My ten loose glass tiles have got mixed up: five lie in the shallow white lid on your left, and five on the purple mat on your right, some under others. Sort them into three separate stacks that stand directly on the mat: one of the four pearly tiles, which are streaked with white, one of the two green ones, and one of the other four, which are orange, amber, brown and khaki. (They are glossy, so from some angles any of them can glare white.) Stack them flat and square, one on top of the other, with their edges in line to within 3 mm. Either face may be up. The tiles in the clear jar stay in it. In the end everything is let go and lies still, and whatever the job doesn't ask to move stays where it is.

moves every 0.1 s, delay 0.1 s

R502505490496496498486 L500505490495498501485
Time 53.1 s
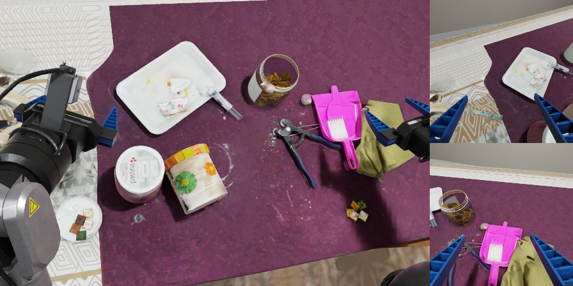C570 R622668328474558577594499533101e639655216 L470669321521557579597499475101e470662214

R503509479492491497485 L499510481490495502485
R509518464487487494477 L499518468486494504477e483493483
R512526453484485491484e543467481 L499524459483493504484e471487474
R514530449485485490477e542463476 L498530454482493504477
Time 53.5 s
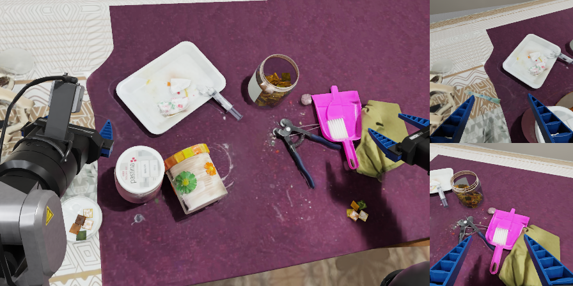C570 R622673317466569564588500547077e645651214 L470674312513569571599498483077e466660211

R514534447485484489484 L499531455483494503484
R512535447486485490477 L499533455483494503476e464473474
R511535449487486490484e521471481 L499533455483494502483e466471479
R510536449487486489477e522467483 L499534457484494502476
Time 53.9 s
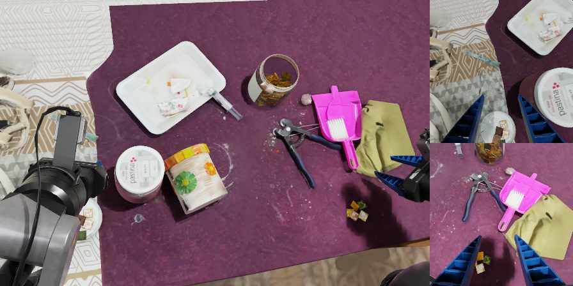C570 R627687294466585539574499567044e657639205 L469688292503586550600499496044e452650200

R510538449487484487484 L499535458484494501484
R508534457490486489491 L500532464485495500491e481480496
R506529464492488490500e512479498 L499529469486495500500e482482501
R504521474494491492500e514477503 L499521479490497500500
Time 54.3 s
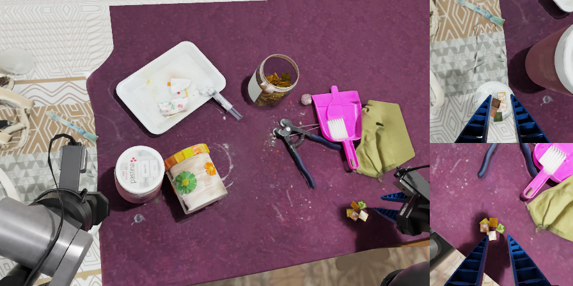C570 R630700278474595520559499581029e662630201 L468701277499595532600500505028e445643197

R504516480495493494500 L500515485493498500500
R502508491497497497500 L499507494497499500500e492492504
R500503497e503495503 L499502498e492492503
hold
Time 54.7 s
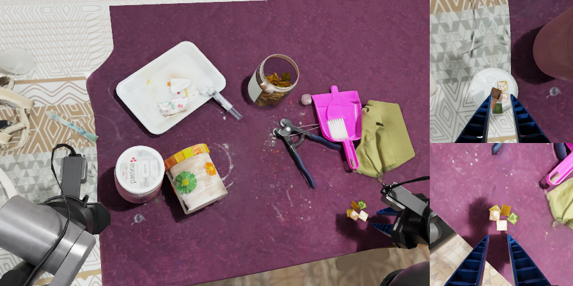C570 R631704273478597514554500584029e665626202 L468704274498596526600500507028e443641198

hold
hold
hold
R500503501
R500505501
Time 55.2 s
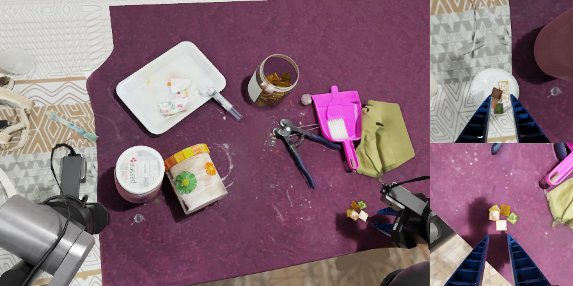C570 R631705273479597514554500584029e665625202 L468704274498596526600500507028e442640198

R500506503
R499506503e503495506
R499506503501499500500e504494506
R500505501
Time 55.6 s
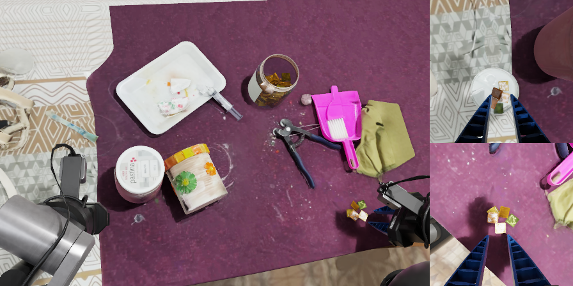C570 R631707274478597514554500584029e666625204 L468704274498596526600500507028e442640198

R500506501
R500506503
R499507502
R499506502
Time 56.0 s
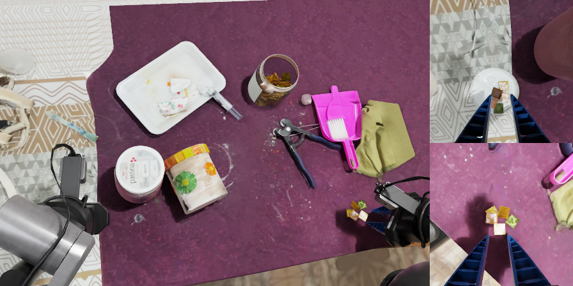C570 R631710274479597514554499584029e666625205 L468704274498597526600500507028e442640198

R499506502
R499506503
R499506502
R499506501
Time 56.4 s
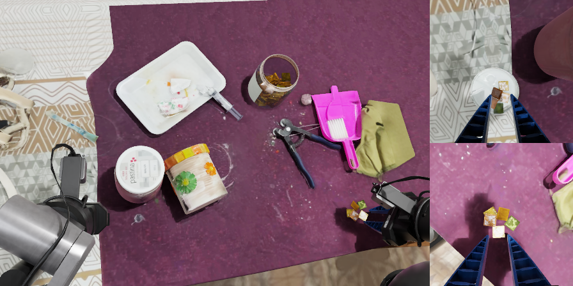C570 R631712275479597514554499584029e665626205 L468704274498597526600500507028e442640198

R500506501e500501503
R500507501e500501503
R500507500
R500504500
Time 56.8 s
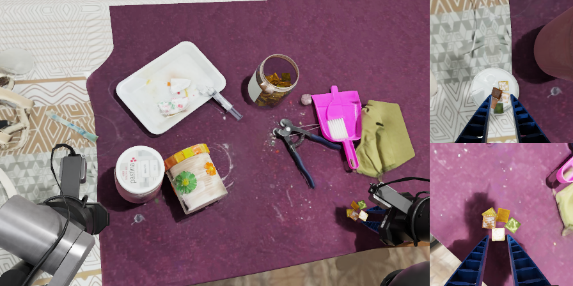C570 R631715275479597514554499584029e665627206 L468704274498597526600500507028e442640198

R499502501
R500502501
R500502500
R500500500
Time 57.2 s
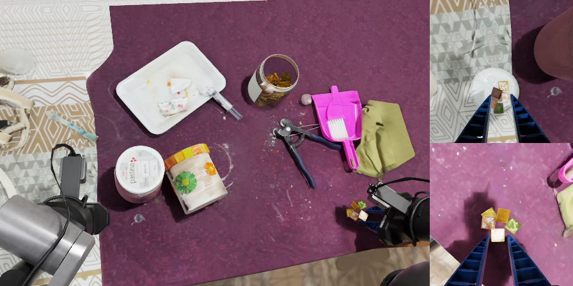C570 R630715275479597514554499584029e665627206 L468704274498597526600500507028e442640198

hold
R500499500
hold
R500500500500500500494
R500500500500500500494
R500500500500500500488
R500500500500500500488
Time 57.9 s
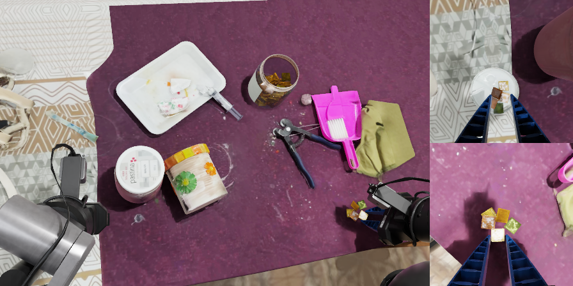C570 R630715275479597514554499584020e665627206 L468704274498597526600500507028e442640198

R500500500500500500490
R500500500500500500490
R500500500500500500494
R500500500500500500494
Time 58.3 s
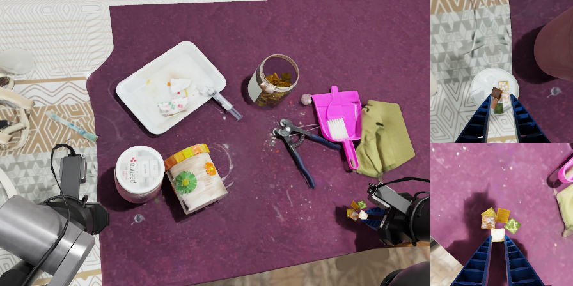C570 R630715275479597514554499584018e665627206 L468704274498597526600500507028e442640198

R501499499500500500494
R501498498500500500504
R500494498
R500490499
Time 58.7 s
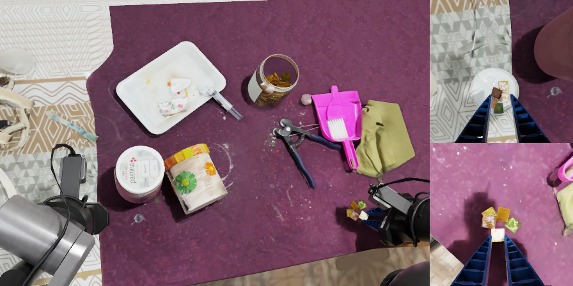C570 R631714274478597514554499584018e665627205 L468704274498597526600500507028e442640198

R501482500
R501476500
R501484500
R501495500
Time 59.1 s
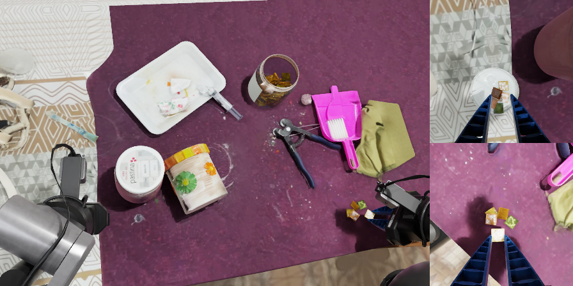C570 R631707274478597515554499584018e667623205 L468704274498597526600500507028e442640198

hold
hold
hold
R488498497500497500500
R476497494500494500500
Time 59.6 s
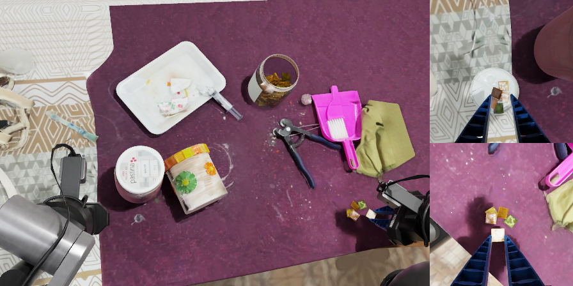C570 R629707274479597514553499585018e666623206 L468704274498597526600500507028e442640198

R460497490500491500500
R450497488500490500500
R443497487500489501500
R443497488501489501500e493514526
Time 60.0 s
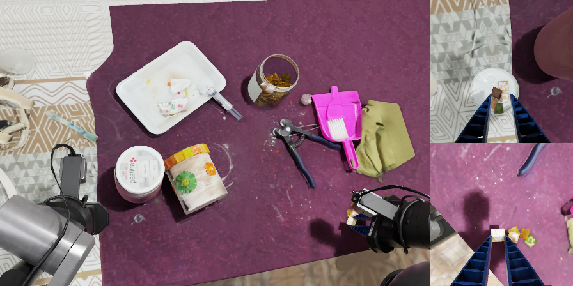C570 R615706270478597511544500590019e665627210 L468704274498597526600500507028e442640198

R443498488501489502500e491515530
R444500487500489501500
R443501487500490501500
R441500488501490502500e473527534
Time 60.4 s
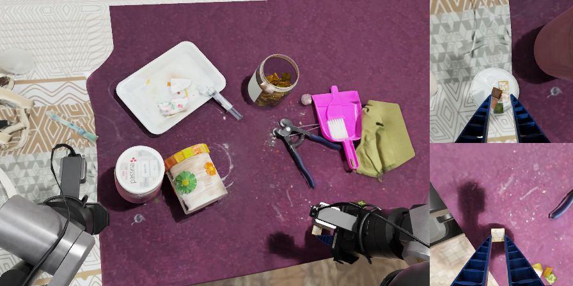C570 R590706264477597507530500596019e658637222 L468704274498597526600500507028e442640198

R443501488500490501500e471523537
R445502488501489500500
R443503488501490501500
R444504486500490501500e463505550
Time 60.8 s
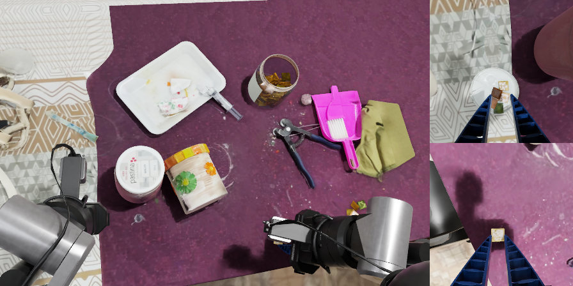C570 R571707260475597505519500598019e647646234 L468704274498597526600500507028e442640198

R446504488501488500500e458502550
R446504489501488500500
R452504490501490500500
R459504491501491500500e461500524
